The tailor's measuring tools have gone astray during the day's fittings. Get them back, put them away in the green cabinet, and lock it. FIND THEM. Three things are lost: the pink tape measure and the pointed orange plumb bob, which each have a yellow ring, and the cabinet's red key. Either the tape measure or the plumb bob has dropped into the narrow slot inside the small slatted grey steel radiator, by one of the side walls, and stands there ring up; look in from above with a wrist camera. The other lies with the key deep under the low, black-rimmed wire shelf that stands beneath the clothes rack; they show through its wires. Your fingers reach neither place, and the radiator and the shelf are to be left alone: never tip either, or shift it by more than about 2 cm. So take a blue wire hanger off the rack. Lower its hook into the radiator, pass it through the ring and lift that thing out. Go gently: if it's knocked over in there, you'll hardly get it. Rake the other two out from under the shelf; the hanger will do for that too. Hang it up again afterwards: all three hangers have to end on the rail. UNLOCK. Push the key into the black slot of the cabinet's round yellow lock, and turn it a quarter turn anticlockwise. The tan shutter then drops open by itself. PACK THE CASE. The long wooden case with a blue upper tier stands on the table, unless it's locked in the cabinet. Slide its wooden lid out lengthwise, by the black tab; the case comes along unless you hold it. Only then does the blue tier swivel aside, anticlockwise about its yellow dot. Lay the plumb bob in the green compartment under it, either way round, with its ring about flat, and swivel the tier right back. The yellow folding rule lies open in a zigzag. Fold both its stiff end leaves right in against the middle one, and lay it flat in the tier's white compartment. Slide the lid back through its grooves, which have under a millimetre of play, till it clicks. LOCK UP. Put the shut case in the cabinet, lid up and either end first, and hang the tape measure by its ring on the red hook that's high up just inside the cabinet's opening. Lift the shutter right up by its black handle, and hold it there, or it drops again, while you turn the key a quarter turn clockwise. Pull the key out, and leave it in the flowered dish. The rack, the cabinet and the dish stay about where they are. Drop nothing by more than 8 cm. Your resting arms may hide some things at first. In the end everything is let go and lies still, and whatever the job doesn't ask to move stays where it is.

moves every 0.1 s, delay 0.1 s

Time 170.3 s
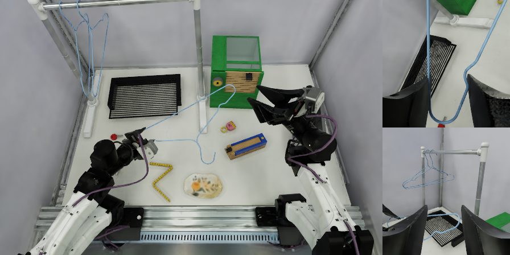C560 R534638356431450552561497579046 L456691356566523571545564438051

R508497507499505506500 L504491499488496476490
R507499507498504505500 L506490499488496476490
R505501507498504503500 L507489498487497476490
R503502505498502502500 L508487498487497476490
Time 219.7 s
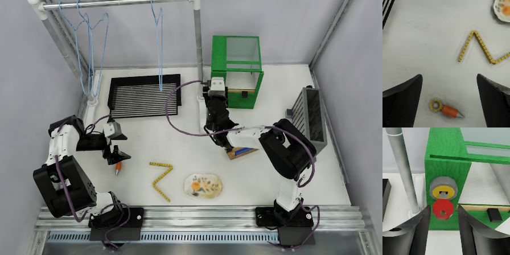C560 R517698409513502599599490488036 L434708354584549523527499404079

R496502497
R497502497
R497502497
R497502497500499500532
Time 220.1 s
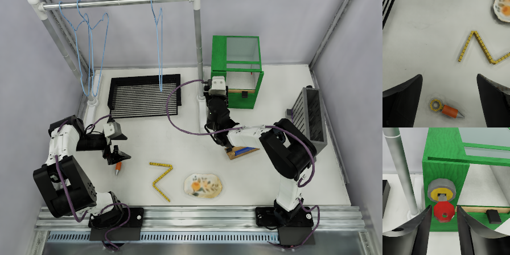C560 R518697409513502599599490488033 L434708354584549523527499404079

R498502497500499500532
R499502498500500500523
R500502498
R500502499
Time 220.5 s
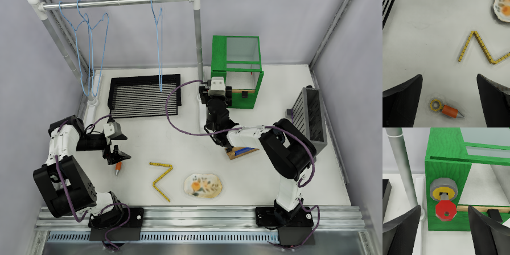C560 R517697409512502599599490488065 L434708354584549523527499404079

R500502499
R501502500
R500502489
R498502479
R497503466499500500500
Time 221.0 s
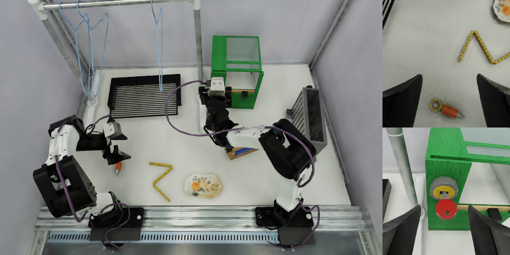C560 R517698408513503599599489488065 L434708354584549523527499404079

R497498460499500502500
R498495466496502508500
R499497475492504513500
R502508482486506516506
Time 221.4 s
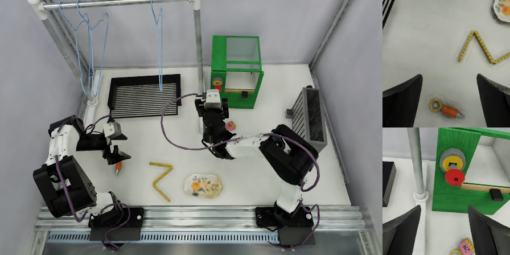C560 R513702397510507599599488491065 L434708354584549523527499404079

R504519484481508516506
R507519482479510517508
R510517478479512518500
R517515473480514517506
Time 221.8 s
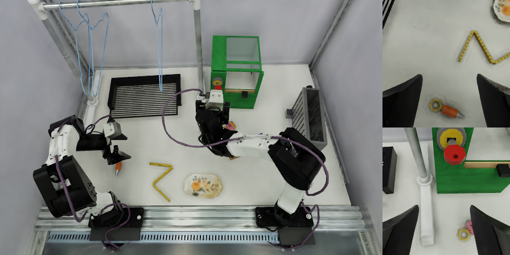C560 R512708393513522597599497487071 L434708354584549523527499404079

R522514470480516516500
R527513468481518515500
R530511468482520514500
R533508467483521513500
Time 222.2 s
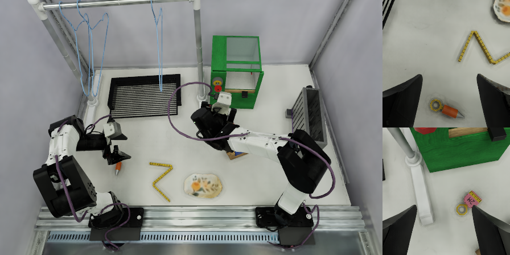C560 R516713386521542588596507474076 L434708354584549523527499404079

R536507467483523513500
R537505468484524512500
R538503468484525511500
R538503469485526510500
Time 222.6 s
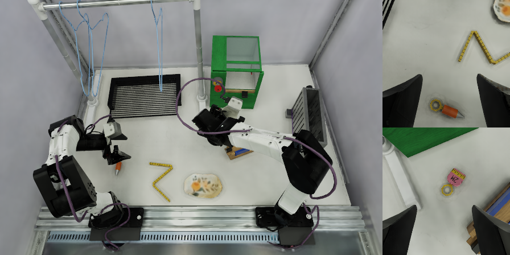C560 R523718377532560574588511453076 L434708354584549523527499404079

R536504469485526510500
R534506470485526509500
R532508470485526509500
R528509472485526508500
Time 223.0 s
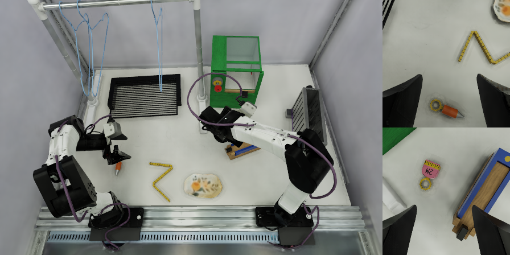C560 R531720370540571557574511433076 L434708354584549523527499404079

R526512473485525508500
R519509479488519505500
R516510480488518505500
R513510482488517505500
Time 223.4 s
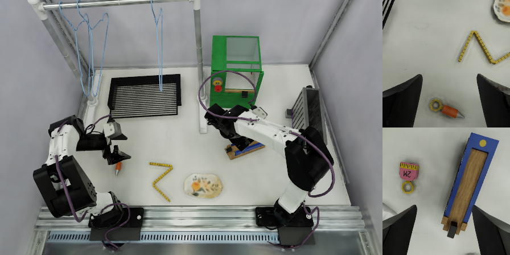C560 R536724366544580541558510419076 L434708354584549523527499404079

R512510483488517505500
R511506486491513503500
R510504487492511503500
R508503489492510503500
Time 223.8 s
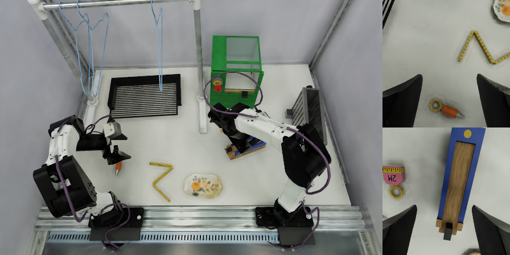C560 R538727363544585529547506412076 L434708354584549523527499404079

R509505489491511503500
R510507488491511503500
R509506488491511503500
R508503488492509502500
